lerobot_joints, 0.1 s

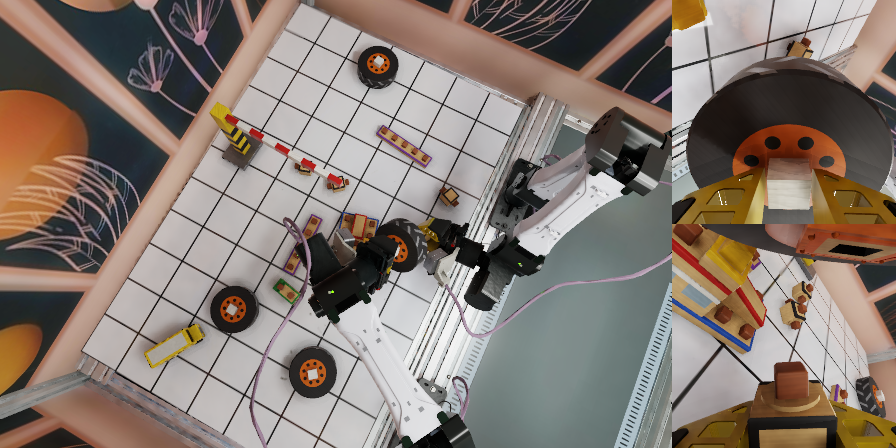R joints 82 88 35 -20 71 17, 188 -86 103, 95 -3 -32, 24 -58 78, 31. L joints -32 107 90 -67 53 -37, 241 0 187, -37 -71 -60, 20 -69 70, 20. Camera 302 123 924, 8 -16 -98, -89 -46 0
{"right_j1.pos": 81.8, "right_j2.pos": 87.8, "right_j3.pos": 34.8, "right_j4.pos": -20.0, "right_j5.pos": 70.7, "right_j6.pos": 16.9, "right_grip.pos": 33, "left_j1.pos": -32.0, "left_j2.pos": 106.7, "left_j3.pos": 89.6, "left_j4.pos": -67.2, "left_j5.pos": 53.4, "left_j6.pos": -36.8, "left_grip.pos": 21}

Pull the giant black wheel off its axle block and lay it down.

{"right_j1.pos": 81.4, "right_j2.pos": 87.3, "right_j3.pos": 35.2, "right_j4.pos": -19.2, "right_j5.pos": 69.9, "right_j6.pos": 16.8, "right_grip.pos": 20, "left_j1.pos": -31.3, "left_j2.pos": 106.7, "left_j3.pos": 90.8, "left_j4.pos": -69.9, "left_j5.pos": 54.6, "left_j6.pos": -34.5, "left_grip.pos": 7}
